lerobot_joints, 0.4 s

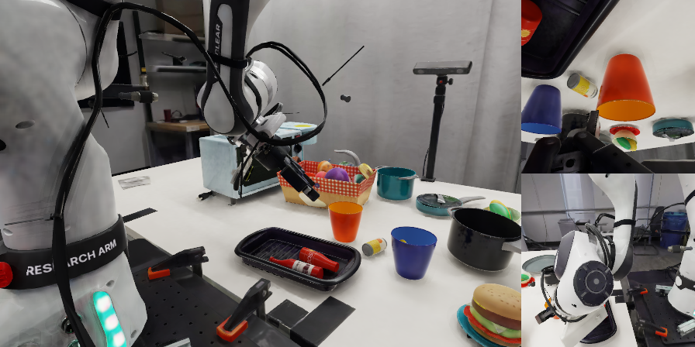R joints -41 28 55 -142 -103 122 144, 505 24 113, 47 -52 -72, 73 68 -1, 88. Camera -70 -396 360, 66 70 -27, 71 -70 -4
{"j1.pos": -40.6, "j2.pos": 28.0, "j3.pos": 54.8, "j4.pos": -141.6, "j5.pos": -103.0, "j6.pos": 122.5, "j7.pos": 144.4, "grip.pos": 100}

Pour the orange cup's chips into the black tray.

{"j1.pos": -37.9, "j2.pos": 31.7, "j3.pos": 52.0, "j4.pos": -139.5, "j5.pos": -105.8, "j6.pos": 118.3, "j7.pos": 147.3, "grip.pos": 100}
